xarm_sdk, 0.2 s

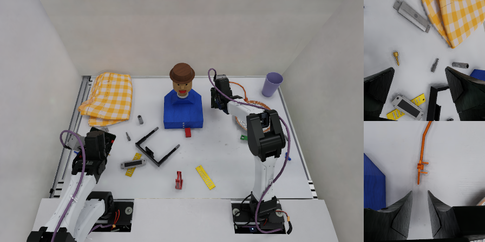R 527 -172 51, 73 6 -68, 7 -100 -1, 26. L 255 346 103, 68 43 -59, 73 -45 52, 96. Camera -139 -17 935, 53 2 -85, 1 -100 -2
right.set_servo_cartesian([527.3, -172.2, 50.6, -179.3, -47.3, 3.4])
right.set_gripper_position(232)
left.set_servo_cartesian([255.4, 346.1, 103.5, 138.7, -38.1, 86.9])
left.set_gripper_position(850)

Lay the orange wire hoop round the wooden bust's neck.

right.set_servo_cartesian([532.0, -168.4, 59.5, -179.3, -49.9, 3.8])
right.set_gripper_position(234)
left.set_servo_cartesian([255.5, 346.1, 103.6, 138.7, -38.1, 87.0])
